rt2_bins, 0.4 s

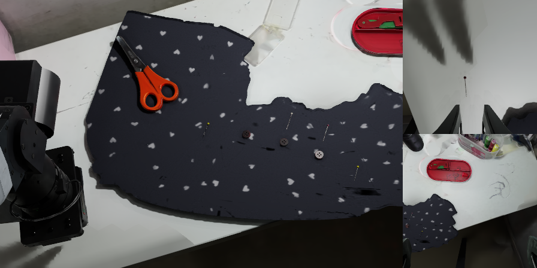R 279 -271 312, 47 1 -88, 3 -100 0, 98. L 165 231 43, -1 0 -100, 97 23 -1, 20. Camera -1 3 708, 38 10 -92, 3 -100 -9

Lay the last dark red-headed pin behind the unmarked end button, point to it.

0 128 128 128 128 128 128 0 128 128 126 128 127 128 200
